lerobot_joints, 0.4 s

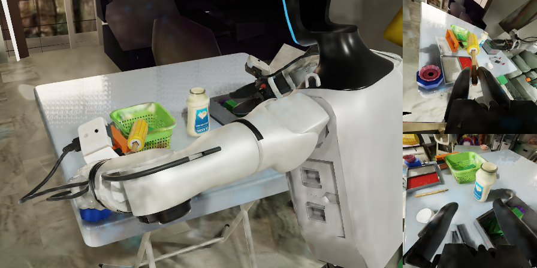R joints -25 -74 18 5 57 16 30, 337 -217 94, 68 52 -52, 62 -79 3, 72. L joints -37 92 -50 -3 -97 2 -42, 289 161 136, 49 -80 -34, -67 -59 44, 9. Camera -261 594 571, 58 -66 -48, -75 -66 0
{"right_j1.pos": -24.9, "right_j2.pos": -73.7, "right_j3.pos": 17.9, "right_j4.pos": 4.5, "right_j5.pos": 56.9, "right_j6.pos": 15.5, "right_j7.pos": 29.7, "right_grip.pos": 92, "left_j1.pos": -37.0, "left_j2.pos": 91.7, "left_j3.pos": -49.9, "left_j4.pos": -2.8, "left_j5.pos": -96.6, "left_j6.pos": 1.9, "left_j7.pos": -41.9, "left_grip.pos": 11}

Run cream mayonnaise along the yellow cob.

{"right_j1.pos": -27.2, "right_j2.pos": -59.2, "right_j3.pos": 15.1, "right_j4.pos": 16.4, "right_j5.pos": 51.1, "right_j6.pos": 4.3, "right_j7.pos": 30.7, "right_grip.pos": 93, "left_j1.pos": -37.0, "left_j2.pos": 91.7, "left_j3.pos": -49.9, "left_j4.pos": -2.8, "left_j5.pos": -96.6, "left_j6.pos": 1.9, "left_j7.pos": -41.9, "left_grip.pos": 0}
